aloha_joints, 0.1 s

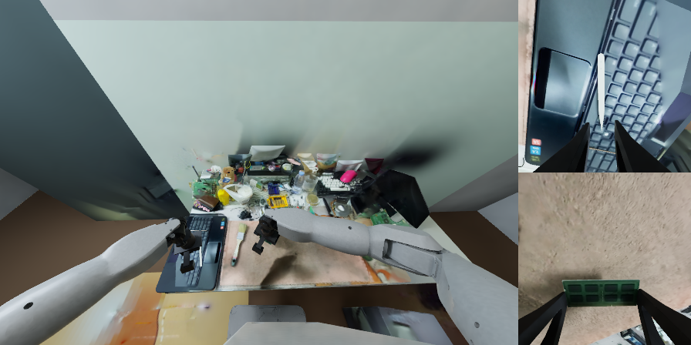R joints -47 -29 86 98 38 -11 78, 425 19 49, 1 1 -100, 50 87 1, 66. L joints -2 69 -31 -117 -46 -32 70, 356 342 98, -1 -1 -100, -31 95 0, 24. Torso joints -205. Base. Camera 157 59 801, 69 0 -72, 0 -100 0
[-0.026, 1.205, -0.549, -2.050, -0.801, -0.554, 1.221, 0.26, -0.822, -0.513, 1.496, 1.712, 0.665, -0.195, 1.362, 0.73, -0.205, 0.000, 0.000, 0.000]

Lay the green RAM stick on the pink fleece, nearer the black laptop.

[-0.026, 1.205, -0.549, -2.050, -0.801, -0.554, 1.221, 0.26, -0.805, -0.500, 1.500, 1.698, 0.674, -0.227, 1.354, 0.60, -0.205, 0.000, 0.000, 0.000]
